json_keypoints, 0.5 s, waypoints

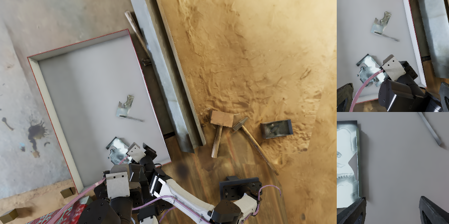R 255 263 101, 38 30 -88, 65 -76 3, 55. L 269 276 412, 44 -2 -90, 2 -100 3, 90. Camera 475 166 904, -6 -7 -100, -9 -99 8
{"right": {"points": [209.2, 227.9, 205.7, 230.8, 291.8, 99.7, 279.4, 235.0, 101.7]}, "left": {"points": [216.2, 277.7, 519.9, 270.6, 220.9, 414.1, 268.0, 330.4, 410.6]}}

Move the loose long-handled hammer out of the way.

{"right": {"points": [216.6, 150.4, 257.5, 235.7, 216.6, 152.2, 284.4, 158.8, 151.8]}, "left": {"points": [216.1, 277.8, 519.9, 270.5, 220.9, 414.0, 267.9, 330.4, 410.6]}}
